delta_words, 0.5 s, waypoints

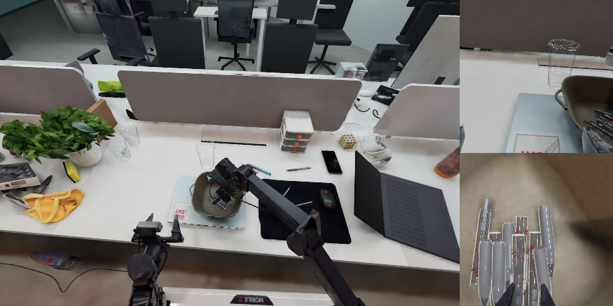R -16 783 446, -25 93 26, 70 0 71, 19. L -225 694 303, 4 4 100, 100 -7 -4, 86. Camera 859, 0 75 66, 100 -1 0

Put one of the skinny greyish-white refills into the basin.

R right 119 up 68 near 39 tipnear 5 cw 6 tipright 3 close 1 L right 0
